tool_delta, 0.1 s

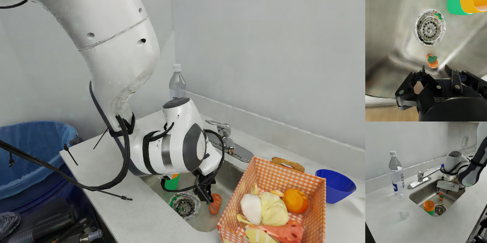R 79 509 438, 29 96 6, 25 -13 96, 66. Camera 614, -1 49 87, 100 3 0

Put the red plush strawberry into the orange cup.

R500498518500500500500
